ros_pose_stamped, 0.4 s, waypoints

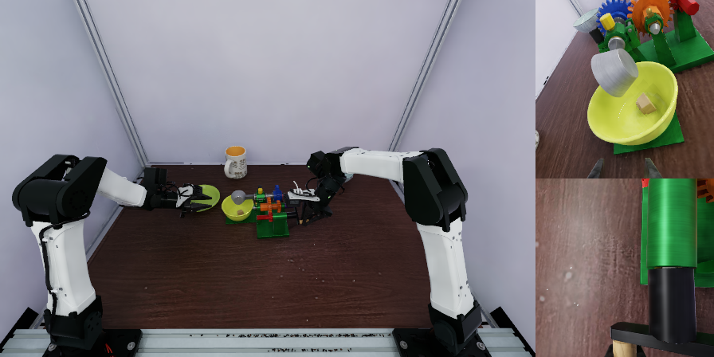R 324 -120 80, -22 45 -86, 98 12 -19, 13. L 405 205 87, 25 -91 -33, -89 -9 -44, 26. Camera -171 6 665, 77 -1 -63, 0 -100 1
right_pose: {position: {x: 0.3243, y: -0.1202, z: 0.0795}, orientation: {x: -0.658, y: -0.707, z: -0.093, w: 0.243}}
right_gripper: {position: 0.0127}
left_pose: {position: {x: 0.4054, y: 0.2055, z: 0.0871}, orientation: {x: 0.511, y: -0.634, z: 0.533, w: 0.231}}
left_gripper: {position: 0.0258}

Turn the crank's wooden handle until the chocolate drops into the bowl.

right_pose: {position: {x: 0.3591, y: -0.1139, z: 0.0895}, orientation: {x: -0.655, y: -0.711, z: -0.155, w: 0.204}}
right_gripper: {position: 0.0102}
left_pose: {position: {x: 0.4054, y: 0.2055, z: 0.0872}, orientation: {x: 0.511, y: -0.634, z: 0.533, w: 0.231}}
left_gripper: {position: 0.0252}
